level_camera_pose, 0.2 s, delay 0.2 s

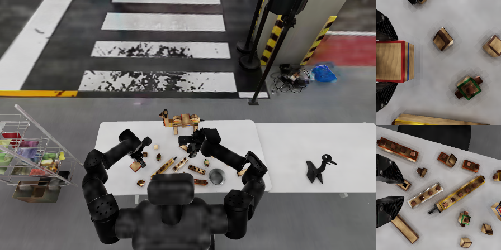R 36 1198 536, -27 96 -6, -23 -1 97, 21. L -320 1355 530, -2 100 -2, 75 0 -66, 63. Camera 1429, 1 85 53, 100 -2 0
R509799384473596494477499597021 L420839382498600498575500434063

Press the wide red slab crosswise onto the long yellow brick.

R516800387474596497484499599021 L435830379497600499529500404048
